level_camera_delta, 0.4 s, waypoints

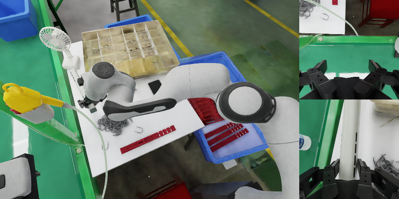R -295 681 362, -44 89 8, 76 33 56, 34. L -291 467 -13, 0 100 3, 45 2 -90, 85. Camera 774, 0 87 50, 100 0 0

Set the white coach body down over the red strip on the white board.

R507489495500499499466
